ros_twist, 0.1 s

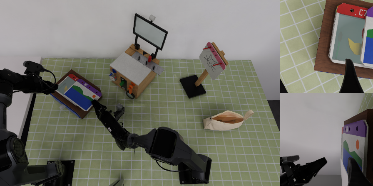R 291 154 115, 78 63 1, 0 1 -100, 25. L 350 333 183, 45 -36 -82, -39 -90 17, 30. Camera -9 4 851, 44 -8 -90, -2 -100 7

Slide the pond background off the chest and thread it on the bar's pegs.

right_twist: {linear: {x: 0.022, y: 0.013, z: 0.001}, angular: {x: 0.00, y: 0.00, z: 0.00}}
right_gripper: {position: 0.026}
left_twist: {linear: {x: 0.000, y: 0.000, z: 0.000}, angular: {x: 0.00, y: 0.00, z: 0.00}}
left_gripper: {position: 0.030}
